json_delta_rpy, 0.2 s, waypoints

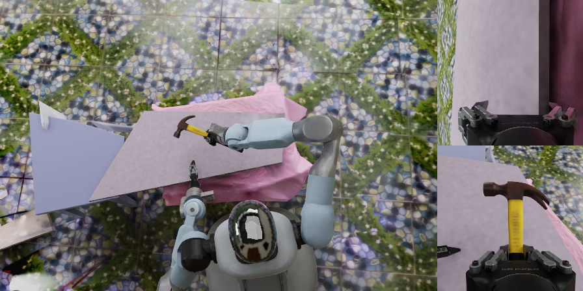R 510 134 170, 36 48 -80, 84 -54 5, 24. L 389 220 45, 75 -2 -67, -67 2 -75, 90. Camera -10 -4 1853, 26 5 -96, -16 -98 -10

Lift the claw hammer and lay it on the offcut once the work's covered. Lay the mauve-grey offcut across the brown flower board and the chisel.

{"right": {"position": {"x": 0.1, "y": 0.1, "z": 0.0}, "grip": 0.00}, "left": {"position": {"x": -6.4, "y": 1.0, "z": -0.1}, "rotation": {"roll": 0.0, "pitch": 1.0, "yaw": 0.3}}}
